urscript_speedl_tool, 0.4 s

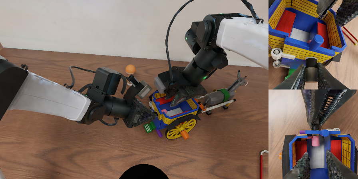R 126 402 356, -38 92 -3, -41 -14 90, 22. L 64 458 339, 88 46 14, 34 -38 -86, 15. Camera 567, 2 71 70, 100 -3 0

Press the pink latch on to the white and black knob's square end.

speedl(in_tool([0.000, 0.000, 0.000, 0.00, 0.00, 0.00]), a=5) # right
rq_move(194) # right
speedl(in_tool([0.000, 0.002, 0.001, 0.26, -0.01, 0.48]), a=5) # left
rq_move(231) # left
